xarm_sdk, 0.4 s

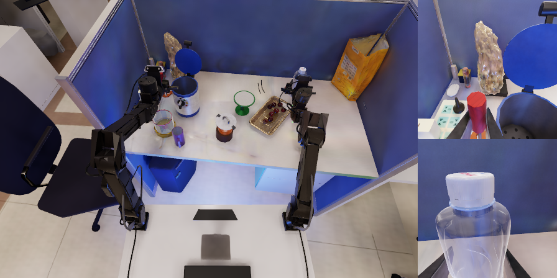R 686 -438 97, 98 -20 -4, -20 -98 0, 55. L 559 235 237, 97 -6 -22, -6 -100 1, 17. Camera -172 12 916, 52 1 -85, 1 -100 -1
right.set_servo_cartesian([685.9, -438.3, 97.3, 178.0, -87.8, -9.3])
right.set_gripper_position(534)
left.set_servo_cartesian([559.2, 234.5, 236.9, 178.7, -77.1, -2.1])
left.set_gripper_position(161)

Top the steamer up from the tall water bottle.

right.set_servo_cartesian([686.4, -437.3, 100.9, 178.0, -88.0, -8.9])
right.set_gripper_position(385)
left.set_servo_cartesian([560.6, 233.8, 176.2, 180.4, -77.4, -3.9])
left.set_gripper_position(12)
